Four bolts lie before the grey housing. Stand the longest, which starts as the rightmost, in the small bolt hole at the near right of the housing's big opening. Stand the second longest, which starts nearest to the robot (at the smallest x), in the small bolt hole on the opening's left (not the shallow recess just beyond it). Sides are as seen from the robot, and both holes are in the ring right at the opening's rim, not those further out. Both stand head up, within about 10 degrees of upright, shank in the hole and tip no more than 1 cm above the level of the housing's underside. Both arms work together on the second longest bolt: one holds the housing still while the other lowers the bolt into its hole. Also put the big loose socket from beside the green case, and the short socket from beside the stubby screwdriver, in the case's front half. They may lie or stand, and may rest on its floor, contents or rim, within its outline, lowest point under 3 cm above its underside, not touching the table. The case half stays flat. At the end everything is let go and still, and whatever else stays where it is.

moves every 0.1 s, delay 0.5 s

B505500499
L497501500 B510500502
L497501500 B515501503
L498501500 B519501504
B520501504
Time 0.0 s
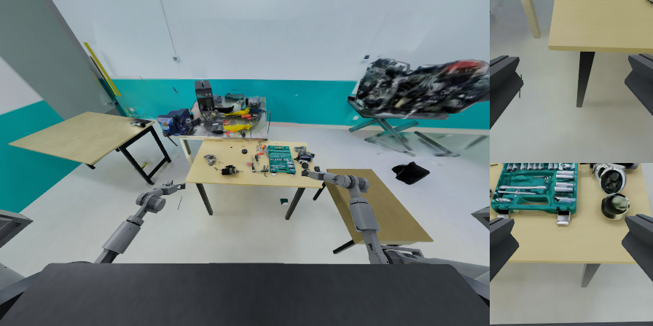C545 R612685412500567574600502498076e615640273 L380699399499567574600501500075e379642259 E500545

L498501499 B521501504
B521502504
B521502505
B521502505
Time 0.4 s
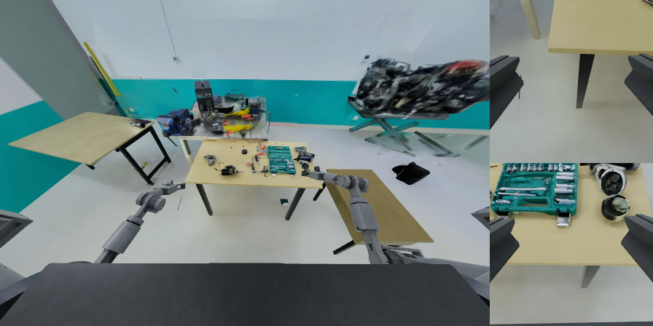C545 R612685413500567574600502498075e615640274 L380699401500567574600501500075e379642260 E500545

B520502505
B520502505
B520502505
B520502505
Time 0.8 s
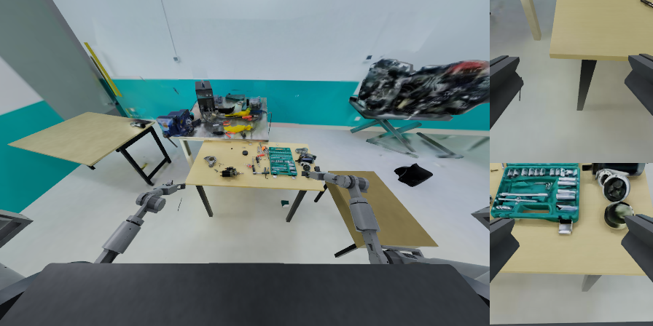C544 R609683415500567574600502498075e613638276 L377698402499568574600501500075e376640261 E500545

B521502505
B521502505
B521502505
B521502505
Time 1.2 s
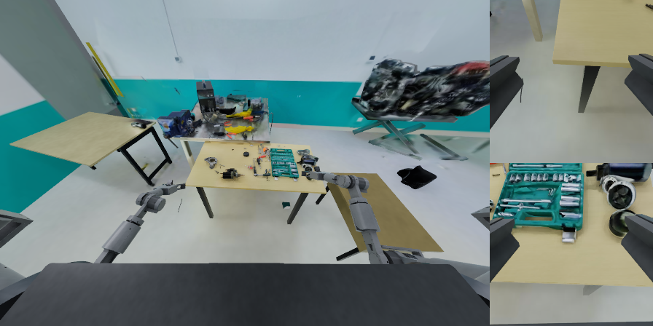C544 R610685417498567574600502500075e616639278 L379699400498568574600501502075e380641259 E500545

B520502505
B520502505
B520502505
B520502505
